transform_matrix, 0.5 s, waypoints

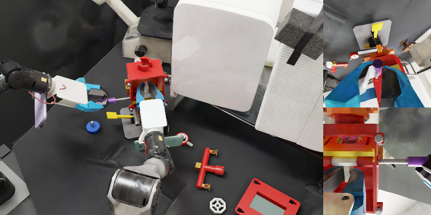R 469 5 213, 71 70 -9, -70 71 -1, 10. L 364 91 187, 61 -33 -72, 68 69 27, 11. Camera -191 -482 1119, 53 34 -78, 54 -84 0
right matrix: -0.061 -0.701 0.710 0.469 -0.070 0.713 0.698 0.005 -0.996 -0.007 -0.093 0.213; gripper: 0.010
left matrix: -0.406 0.678 0.613 0.364 0.651 0.685 -0.327 0.091 -0.642 0.266 -0.719 0.187; gripper: 0.011

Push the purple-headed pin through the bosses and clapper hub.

right matrix: -0.062 -0.701 0.710 0.469 -0.068 0.713 0.698 0.005 -0.996 -0.005 -0.092 0.213; gripper: 0.025
left matrix: -0.406 0.678 0.613 0.366 0.652 0.685 -0.326 0.089 -0.641 0.267 -0.720 0.187; gripper: 0.009
